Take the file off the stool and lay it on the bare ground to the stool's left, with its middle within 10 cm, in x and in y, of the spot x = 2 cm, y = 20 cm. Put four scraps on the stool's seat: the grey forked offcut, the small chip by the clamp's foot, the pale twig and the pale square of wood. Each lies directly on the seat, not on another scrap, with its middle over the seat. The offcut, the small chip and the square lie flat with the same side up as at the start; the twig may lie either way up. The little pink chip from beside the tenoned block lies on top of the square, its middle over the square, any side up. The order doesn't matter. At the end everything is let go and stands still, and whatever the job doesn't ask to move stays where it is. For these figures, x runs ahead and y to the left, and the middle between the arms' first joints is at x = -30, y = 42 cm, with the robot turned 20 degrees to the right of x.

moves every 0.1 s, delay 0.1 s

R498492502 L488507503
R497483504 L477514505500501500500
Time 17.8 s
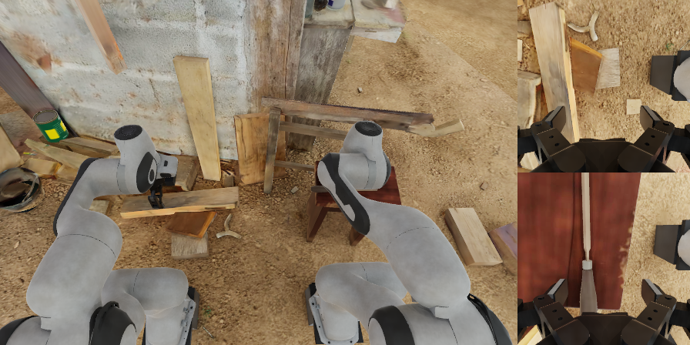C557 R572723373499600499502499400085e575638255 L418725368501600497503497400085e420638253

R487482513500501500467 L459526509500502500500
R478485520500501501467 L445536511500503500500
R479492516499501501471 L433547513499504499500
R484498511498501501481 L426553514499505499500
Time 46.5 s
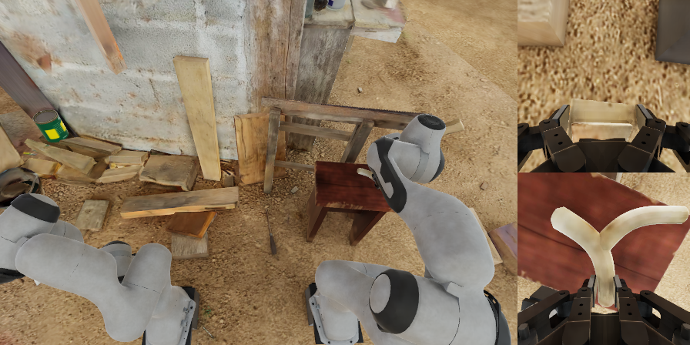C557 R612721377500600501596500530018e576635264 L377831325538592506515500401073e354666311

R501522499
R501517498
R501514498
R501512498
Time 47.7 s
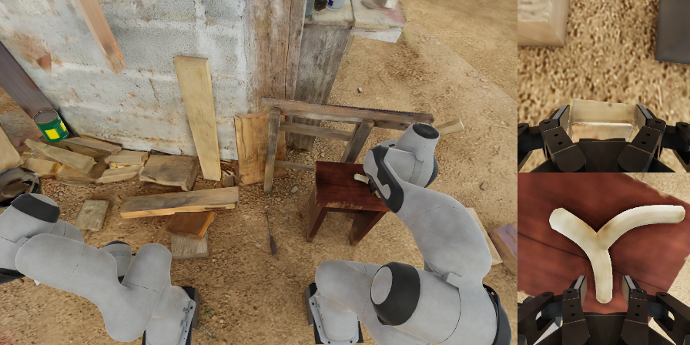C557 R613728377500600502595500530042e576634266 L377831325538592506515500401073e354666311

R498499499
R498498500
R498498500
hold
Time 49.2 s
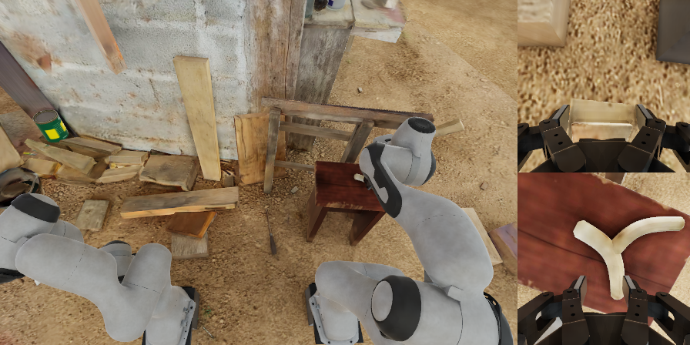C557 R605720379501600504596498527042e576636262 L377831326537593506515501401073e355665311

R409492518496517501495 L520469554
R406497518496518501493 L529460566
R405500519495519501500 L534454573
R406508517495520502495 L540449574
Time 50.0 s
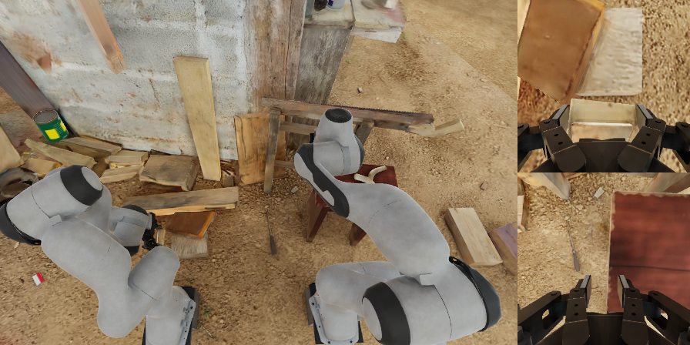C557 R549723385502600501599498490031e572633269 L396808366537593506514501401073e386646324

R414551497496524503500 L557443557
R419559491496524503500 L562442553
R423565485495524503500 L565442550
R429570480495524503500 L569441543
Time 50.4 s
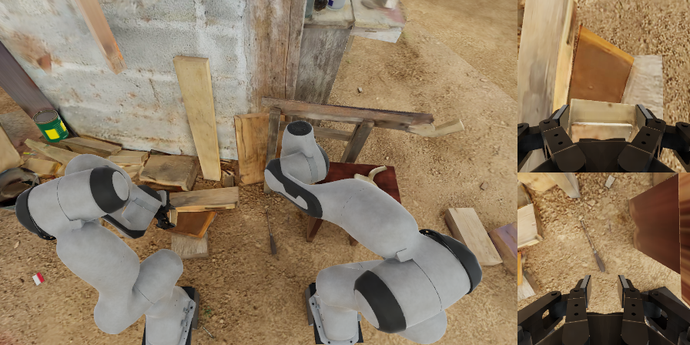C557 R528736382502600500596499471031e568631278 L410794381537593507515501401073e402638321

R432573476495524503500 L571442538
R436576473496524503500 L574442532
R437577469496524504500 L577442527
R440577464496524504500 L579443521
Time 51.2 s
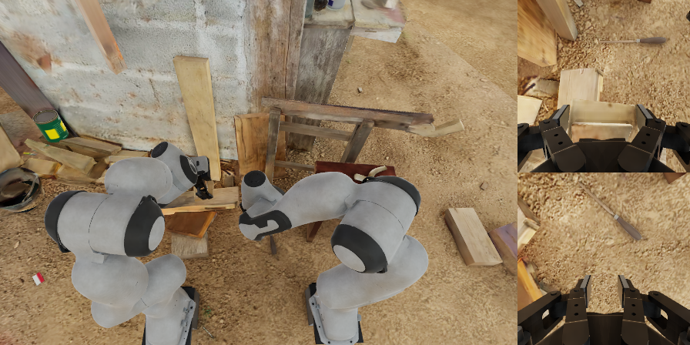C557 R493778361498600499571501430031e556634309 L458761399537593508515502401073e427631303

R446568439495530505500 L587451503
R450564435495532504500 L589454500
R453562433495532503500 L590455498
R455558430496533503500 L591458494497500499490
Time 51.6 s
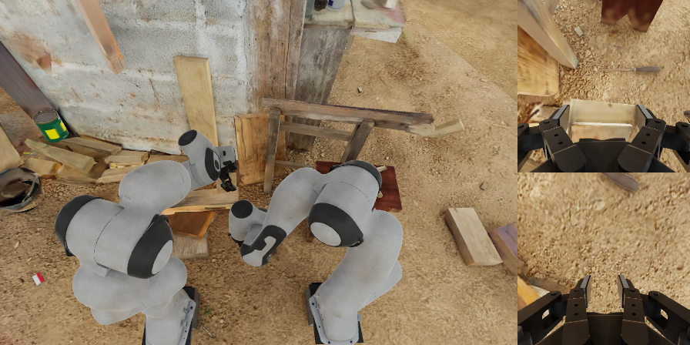C557 R481794343493600498551501414031e546640320 L480749400537593508515502401073e432631298

R455555430497533502500 L592459492497500499490
R457552429498533502500 L592462490497500498490
R458551428498534502500 L594464488497500498490
R461549427499534502500 L595467487496500497490
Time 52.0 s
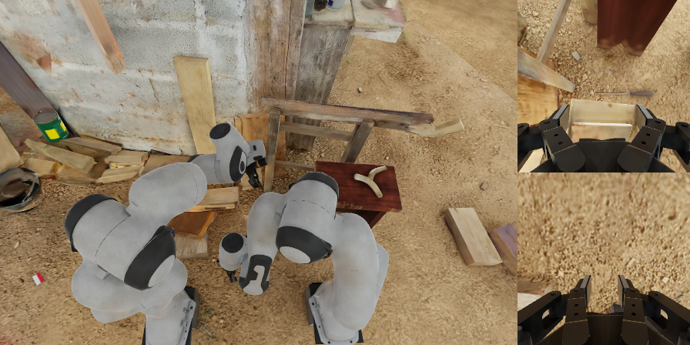C557 R470807320489599498523500403031e526649314 L506738397535593509515504401073e434632297

R463548425499534502500 L597469486496499497490
R464546424500534502500 L599471485495499496490
R465545423500535502500 L600473484495499495490
R468542428501533502500 L601477483495499494490e508521568
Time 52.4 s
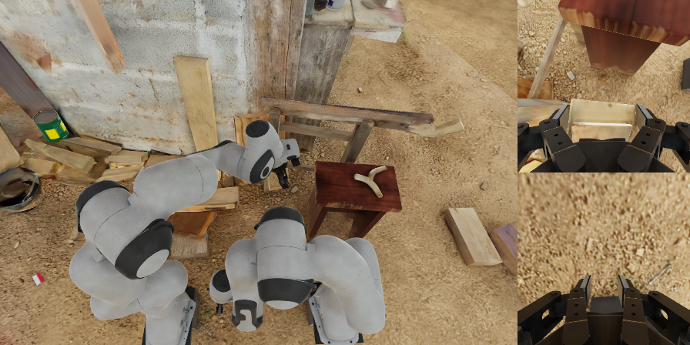C557 R461818291487599501487499401031e512659291 L535727390534594510515505401073e434633306

R470539433501531502500 L600480482494499495490e520526565
R474535445501527502500 L592486483494499497490
R477533454501524501500 L585490483494499499490
R484527474500517499500 L572493488495499500490
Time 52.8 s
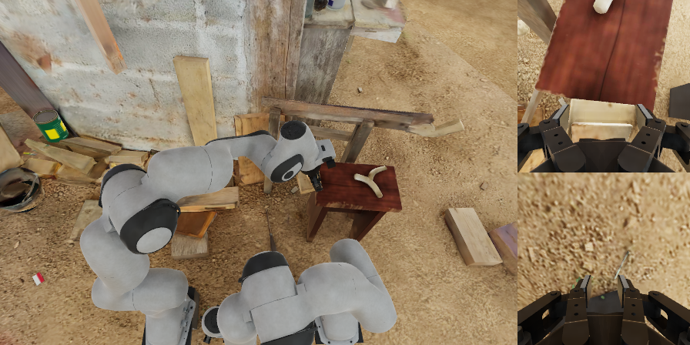C557 R454825271484598505463499407031e509667271 L562720382538592509515504401073e438638318

R490521489500511498500 L563495493496499500490
R494517500500507498500e495517487 L542499501496499501490
R497514505500506498500e495513492 L526503506497498501490
R498513502499504497500 L513505510497498502490
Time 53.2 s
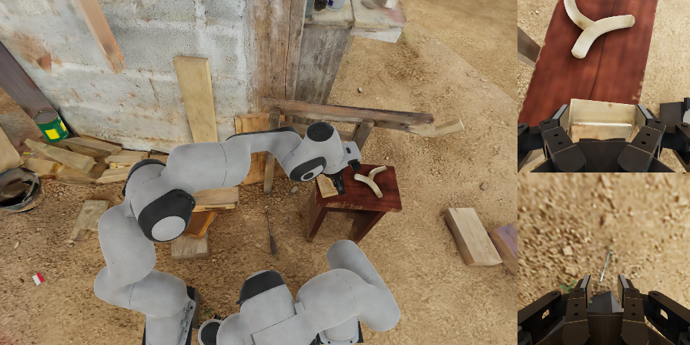C557 R452827268483598507456499410031e509671264 L575718378539592507514502401073e444642325

R500513498499502497500 L507506510498498502490
R500511498 L506505508
R500508499 L506504506
R500505499 L506503504
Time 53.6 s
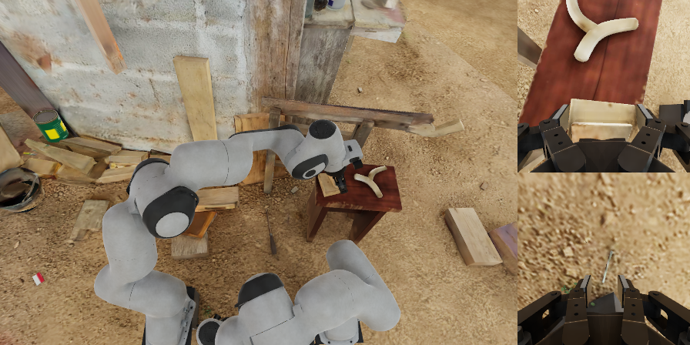C557 R452830269485599507454500411031e508673263 L576719380538592506515500401073e445644327

R501502498 L505502503
R501499497 L503501502
R501498498
R501497499
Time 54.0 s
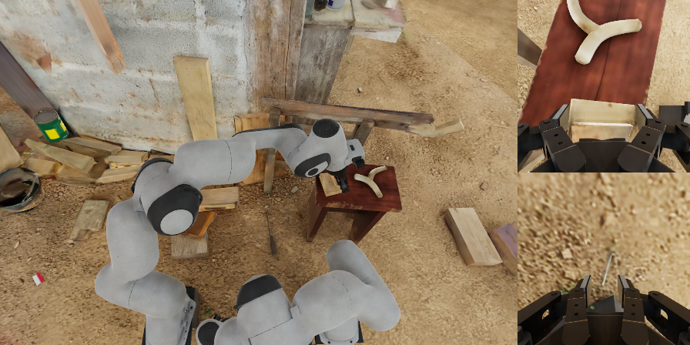C557 R452831268486599507454500411031e508674262 L578719381538592505516499401073e447646329

R501497500 L499498500
R501497500 L499499499
R501497500 L498499499
R501497500 L498499499
R501497500 L498499499
R501497500 L498499499
R501497500 L498499499
R501498501 L498499499
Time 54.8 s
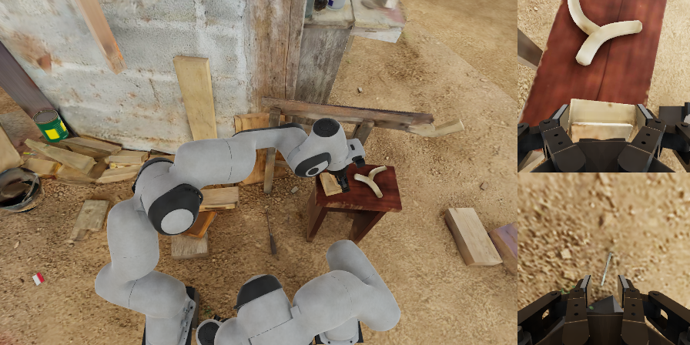C557 R451831268485599507454499411031e508674262 L578719381538592505516499401073e447646329

R502499501 L498499499
R502499501 L498499499
R502500501 L498500499
L498500499
L498501499
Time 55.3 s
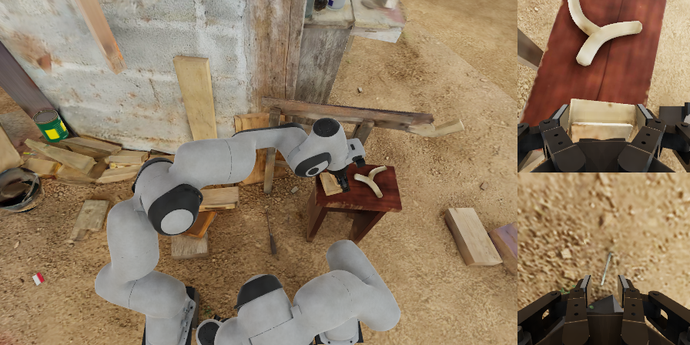C557 R452830268485599507454499411031e508673262 L578719381538592506516500401073e447646329

L498501499
L498502499
L498501499
L499501500
hold
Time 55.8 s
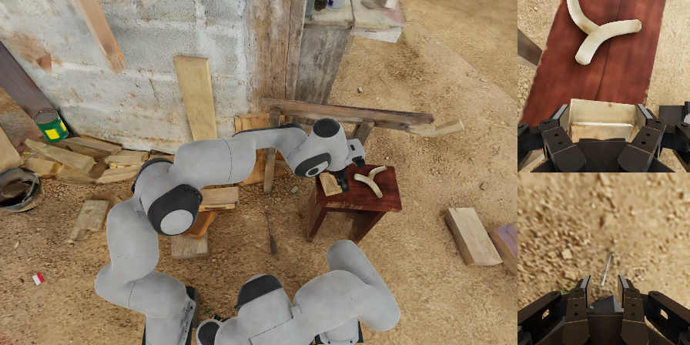C557 R452830268486599507454500411031e508673262 L578719380538592506516500401073e447646328

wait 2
R497510500500503501500 L501508499
R494521499501506502500 L502516498
R492532500501507502500 L503523498
R490543500501506503500 L505527499
R489542500501504503500 L507524501
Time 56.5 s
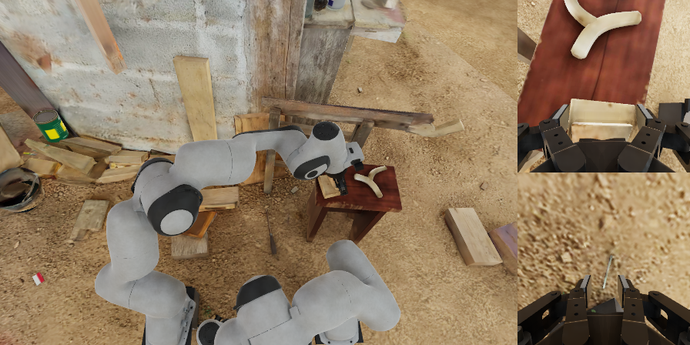C557 R452833268486599507451499413031e507675262 L576723379536593505516499401073e447646329

R489538501501503503500e486541491 L509520501
R489528501501503503500e491532492 L510513502
R488519500501501503500 L511508502
R488513499 L511505502
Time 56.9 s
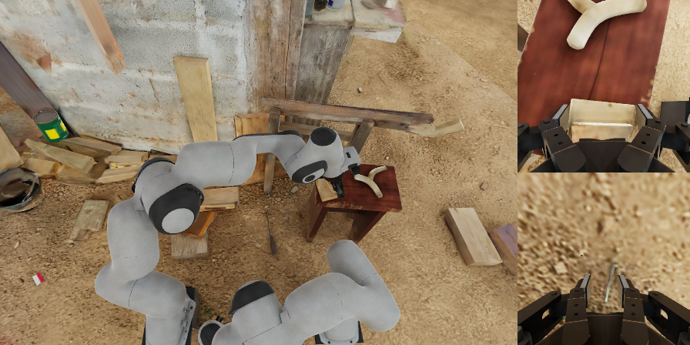C557 R452840268486599508448499414031e504682261 L576727379536593505516500401073e447646329

R490510500 L511503501
R492509501 L511504501
R493509501 L510504501
R495509501502500502468 L508503501
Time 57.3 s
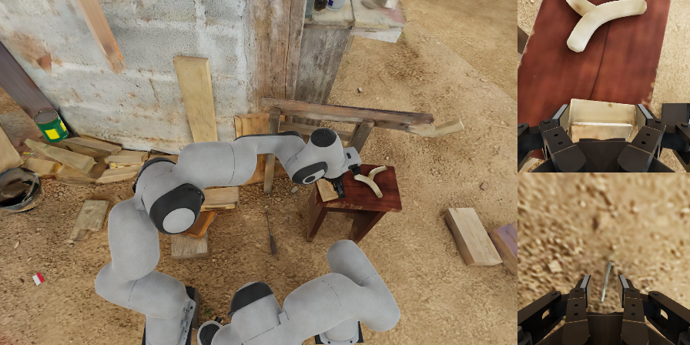C557 R450842268485599508449499414031e504684260 L577728379537593506516500401073e447647330

R496508500501500501468 L505501502
R498505500501500501472 L503498503500500499514
R497504497500500500482 L502495503500500500512
R494504493499499500492 L501496502500500500512
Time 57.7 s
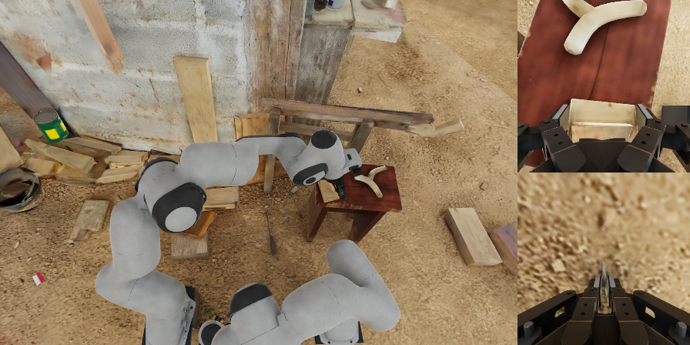C557 R451843270484598509448500415003e503686260 L578729380538592506516500401078e448647330

R495504494 L500497500500500500507
R495497494
R495491494 L499501498
R497479493 L499501498
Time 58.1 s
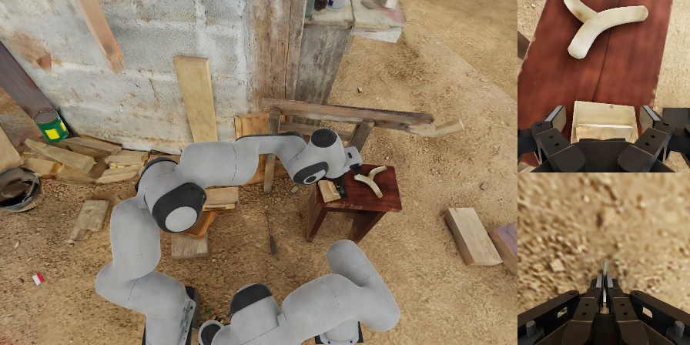C557 R450842269484598509448499414003e503685260 L579728380539592506516500401085e448647331

R501468495 L499501499
R505458496 L498501499
R510451497
R514459499499501497497
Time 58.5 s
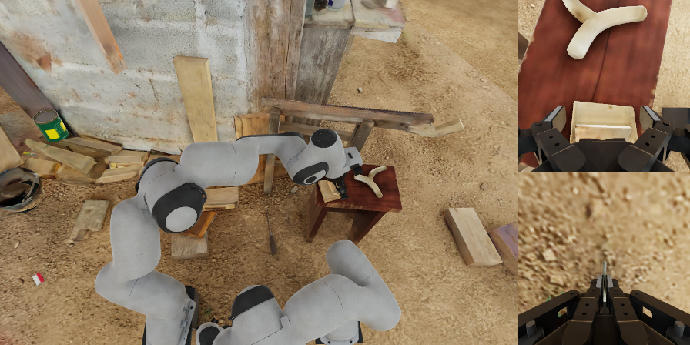C557 R447836267481598509450498414003e506682258 L579728380539592506516500401085e448647331

R516469500499502496497e520469493
R516480502499502496497e514478495
R515487503499501496497
R513490502499500496497
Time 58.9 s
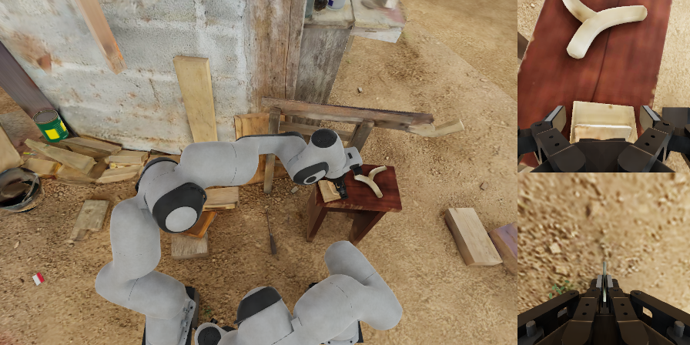C557 R448831267481598509449498414003e509677256 L579728380538592506516500401085e448647331

R512491502499500497497
R509491502
R506492500
R503494499
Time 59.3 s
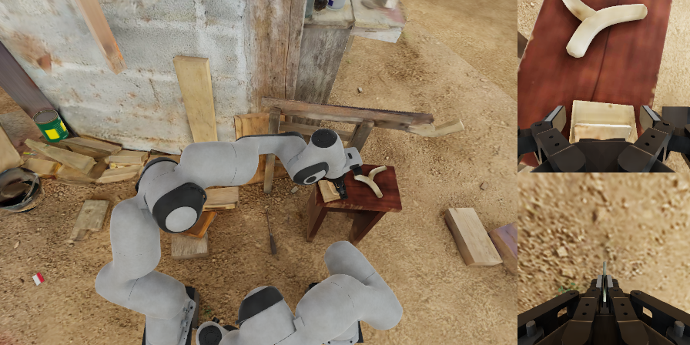C557 R450830267483598509449499414003e510675256 L578728380538592506516500401085e448647331

R501497499
hold
R499502500
R499503500
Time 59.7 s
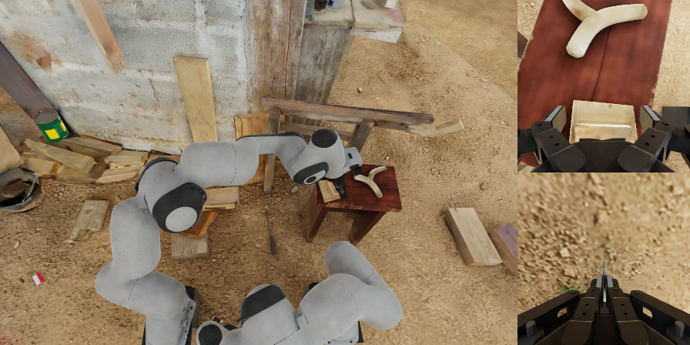C557 R451828267484598508449499414003e511673257 L578728380538592506516500401085e448647331

R499503501
R499503501
R499503501
R499503501
R499503501
R498503500
R498503500
R498502500
R497501500
R496501499
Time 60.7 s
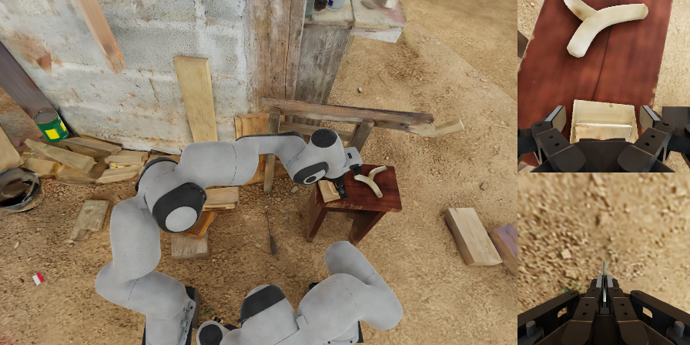C557 R452829267484598509449499414003e511673257 L578728380538592506516500401085e448647331

R496500499
R497500499
hold
hold
hold
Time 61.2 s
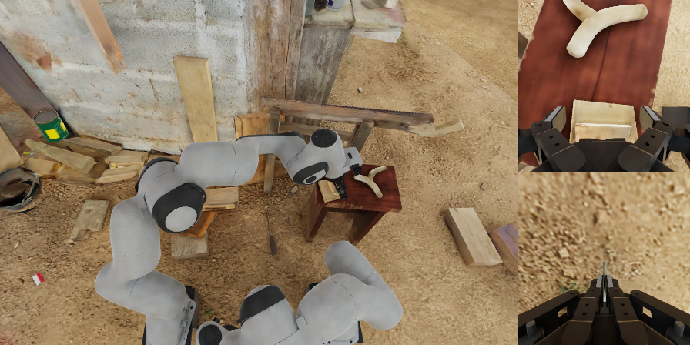C557 R451829267484598508449499414003e510673258 L578728380538592506516500401085e448647330

hold
R509489501499496500497 L496492500
R518478502497492500497 L493483500
R532462503495486499497 L481474502500498499500
R544447504492483498497 L469468505501496498500
R555429507491478497497 L449474511502491496485
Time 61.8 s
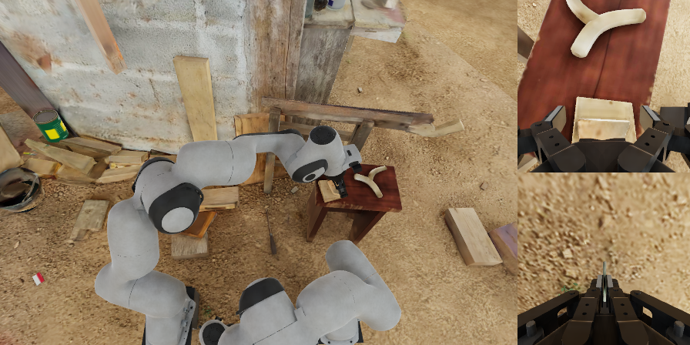C557 R455825267483598505457497410003e512667265 L576723380539592506519498402085e444644327

R562417509490475497497 L432482516503488495485
R568410514490473497497 L421504522505484493470
R574409517491473497497 L415522527507482492479
R578411522493473496497 L426549528508482493482
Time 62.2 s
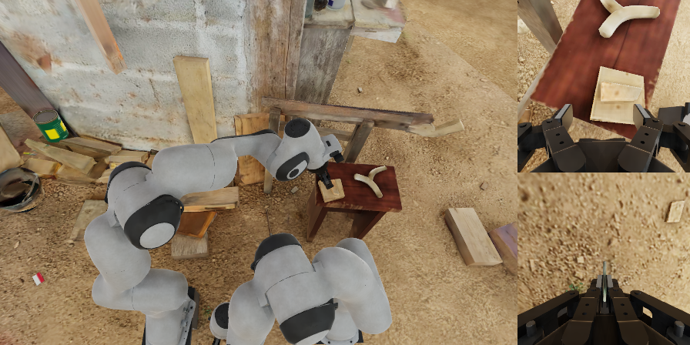C557 R469805269485598490478487403003e524649282 L557720386545589511532495405064e436637317

R580413528495474496497 L439567528508484495487
R580416534497475496497 L462579524507488495500
R579417537498477497497 L482585522505490494500
R578419541500480498497 L501589521503493494500
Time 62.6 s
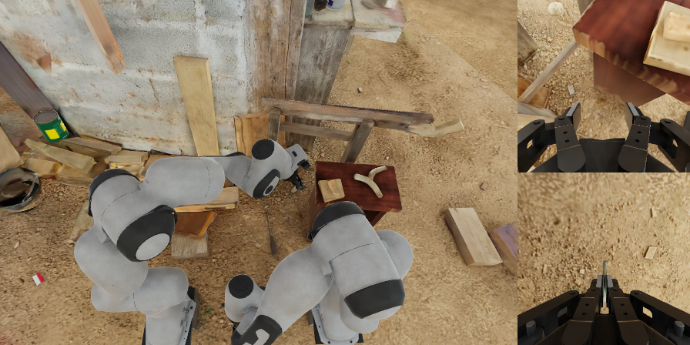C557 R486784275495598479502479402003e556634286 L538741394543587525547502412052e435636315

R576420545501482499497e678522433 L515594519501495493500
R573422552504484501497e660555399 L523596522501495494500
R569424558505485502497 L526597527502495494500
R566426567509488504497e605589386 L528594536503493494500
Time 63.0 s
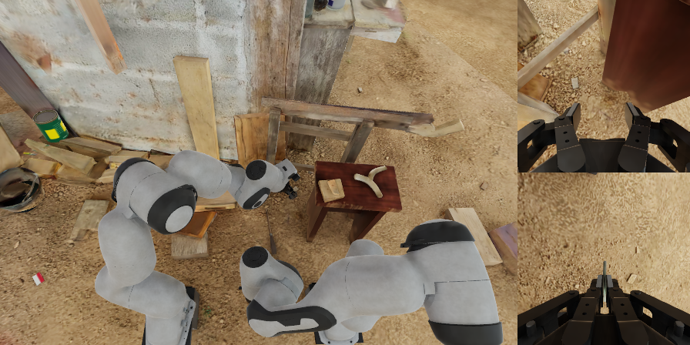C557 R502766282503596472517472405003e589634274 L537764397544585528553500415052e442645328

R564429572511491505497e578588402 L530592543505492493500
R564436571512494504497 L530591551506490493500
R565446568510495502497 L530590556507488493500
R563454567509497501497 L531588561508486492500
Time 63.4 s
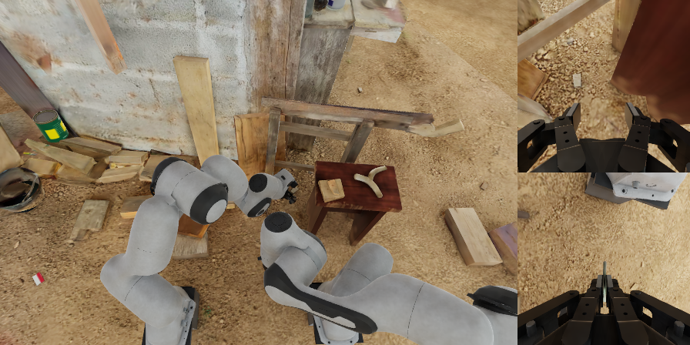C557 R517742305500598481529482406003e609652249 L540792408545583534562499421052e460665341

R560457567507498501497 L533586564509485492500
R560460567506499501497 L533578563510486492500
R561462566505499500497e471499483 L533572561511486492500
R564465564504499500497e470491491 L531560555511488493500
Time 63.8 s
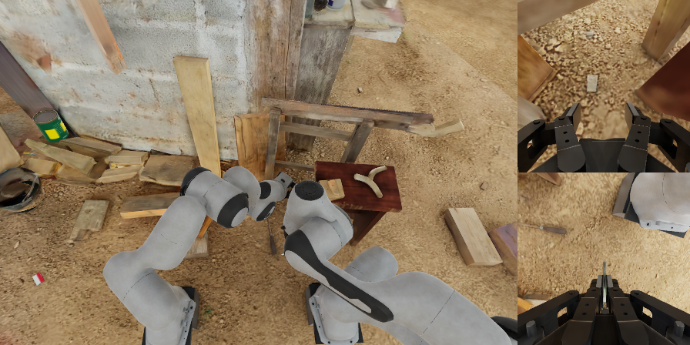C557 R531729327495599489532491406003e608658240 L543815424541579544574499433052e471689347

R567469562503498500497 L530550549511490493500
R571474560502498500497 L527532535510494494500
R573478558500497500497 L524518523508498495500
R576485556499496500497 L520507513507500497500
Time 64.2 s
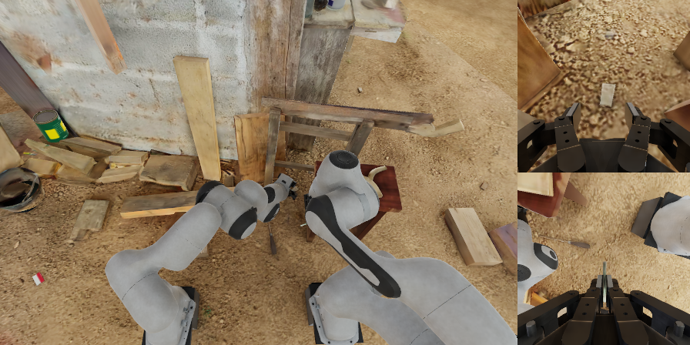C557 R547720345492600495534498406003e602656239 L546827433539576551580500440052e476706347

R578489556499496501497 L517501509506501497500
R580496554498495501497 L514499507505501498500
R582500551497495501497 L512500504505501498500
R579505544496495501497 L510501503504501499500
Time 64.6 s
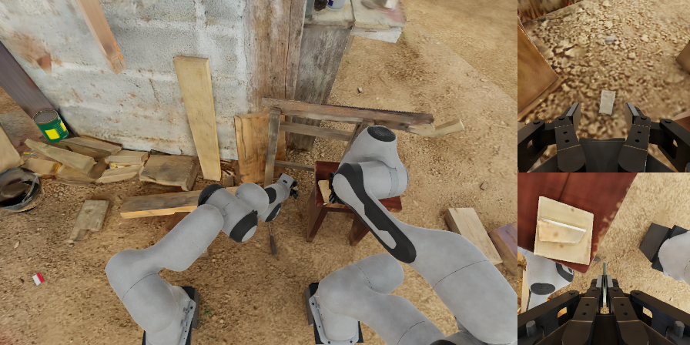C557 R570715364486599496539502408003e598647248 L548827436541574554580500440052e477711346

R575508539496495501497 L508501502503500499500
R566510531496495500497 L505500501
R558511524496495499497 L502499502
R539509514496496498497 L499498502
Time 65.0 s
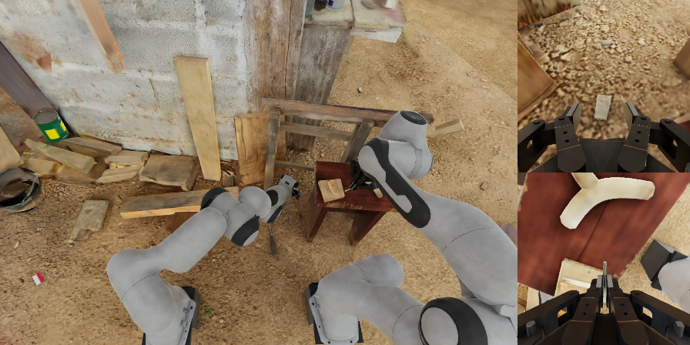C557 R589717375482598494542503410003e597641259 L551828436542572555579501439052e478714345

R523507506497497498497 L497498502
R511505501497498497497 L497499501
R505503497498498497497e497498503 L498499500
R504503496498499498497 L498499499
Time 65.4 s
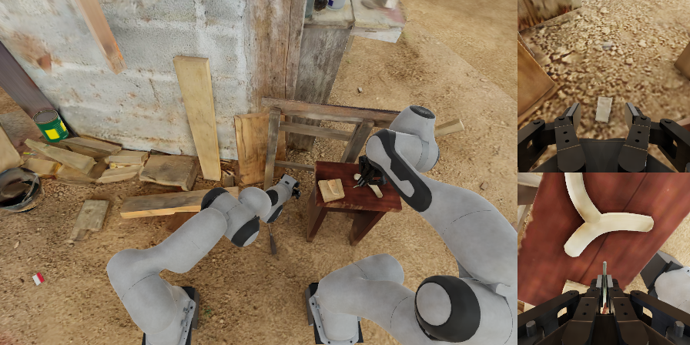C557 R594718378482598492544501410003e596638265 L551828436541572556580501440052e478714345

R504502495 L498499499
R504502495 L498499499
R503502495 L498499499
R503501495 L498499499
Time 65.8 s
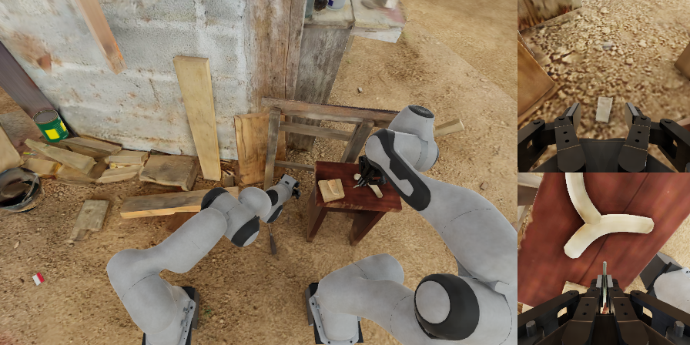C557 R595718378483598492544500410003e596638265 L551828436541572556580501440052e478714345

R501501495 L499499498
R501501496 L499499498
R500500497 L500499497
R500500498 L500499498
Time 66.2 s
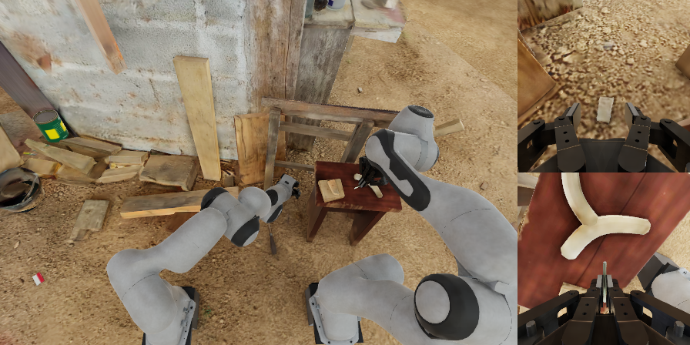C557 R595718378484598491545499410003e596638265 L550828437541572556580501440052e478714345

L499499498
L499499498
hold
hold
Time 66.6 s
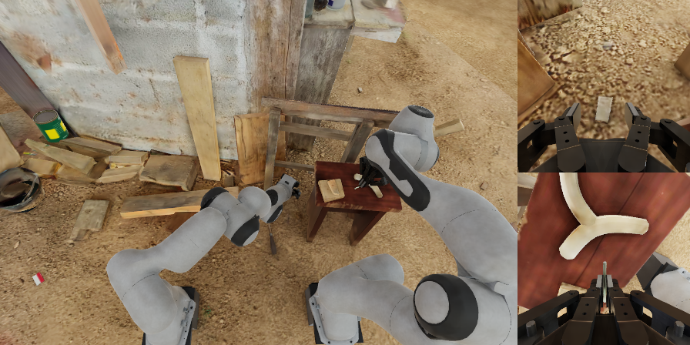C557 R595718377484598491544498410003e596638265 L550828436541572556580501440052e478714345

hold
hold
hold
hold
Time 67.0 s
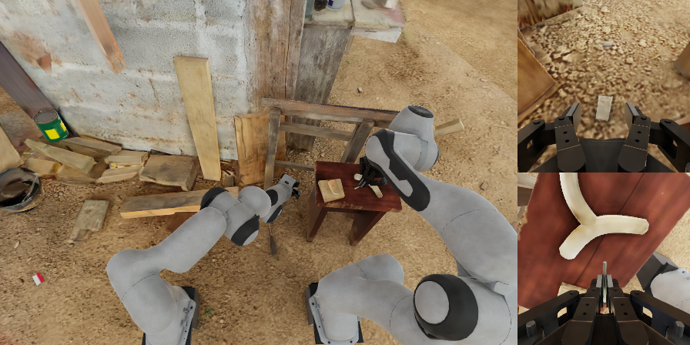C557 R595718377484598490544498410003e596638265 L550827436541572556580501440052e478713345

R499511500 L503509504501502500500
R499520500 L507516507501504499500
R500529501 L511528513502505499500
R501534503 L515538519503506499500
R502530504 L516541522503505499500
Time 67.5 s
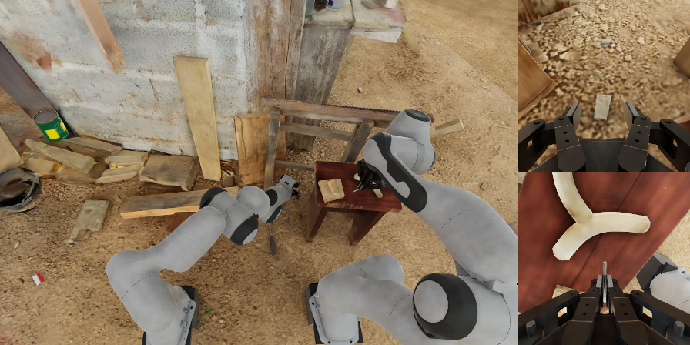C557 R595724376484598489545497411003e596637265 L551831437542573554579500438052e476718346

R502523505 L518539521503504498500
R503514506 L517531517503503498500
R503507506 L516523514503502498500
R503504506 L514514511503502498500
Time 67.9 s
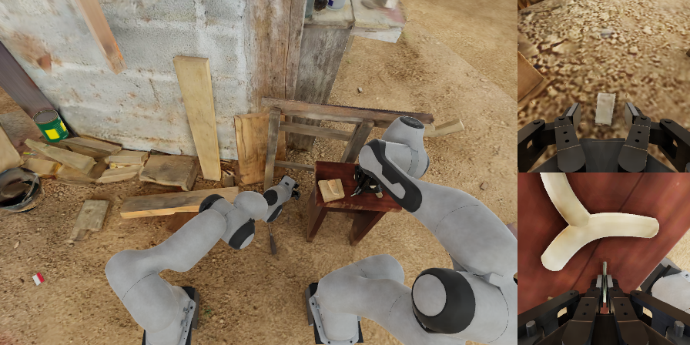C557 R594729376484598488545497411003e595637267 L553840440543573553578500437052e474730346

R503503506503500500497 L511509509503502499500
R503502506503500500521 L508506507503502499500
R502502506503500500521 L506505506503502500500
R502501504502500500518 L505505505
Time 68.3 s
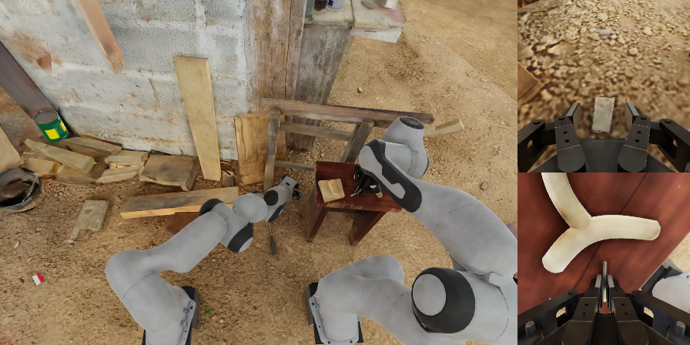C557 R595729376485598490545498411015e595637267 L555841442544572554578499437052e473735345

R500500503501500500509 L504505504
R500491502 L505503504502502500460
R501483502 L506501504502501499460
R504469500501500500540 L505501503501501499460
